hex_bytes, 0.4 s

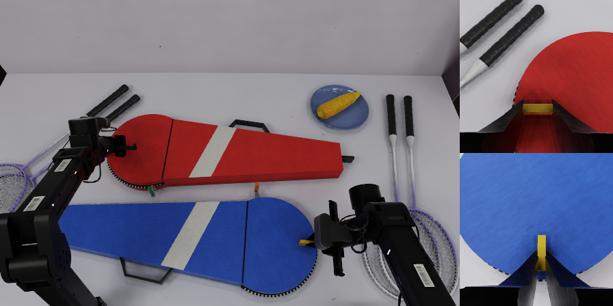R 204 808 233, -56 83 5, 9 1 100, 8. L -335 808 531, 5 72 69, 100 -1 -6, 34. Camera 880, 0 85 52, 100 0 0

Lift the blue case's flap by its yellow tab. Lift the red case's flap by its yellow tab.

8CE80172F8006CD80BF6A8BA83973C9397FF923A9D
